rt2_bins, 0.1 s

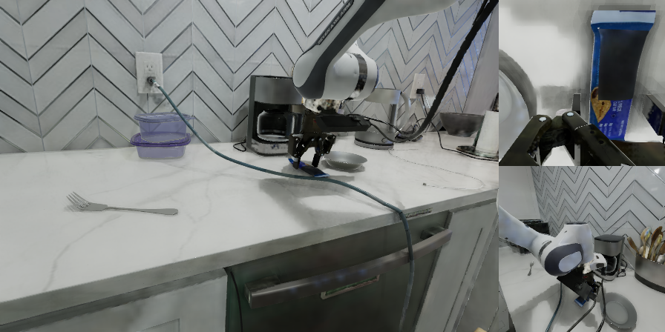R 598 -226 12, 19 -3 -98, 13 99 0, 64. Camera 50 328 251, 79 -52 -31, -53 -84 6

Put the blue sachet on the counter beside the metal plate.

0 128 128 129 128 128 128 69
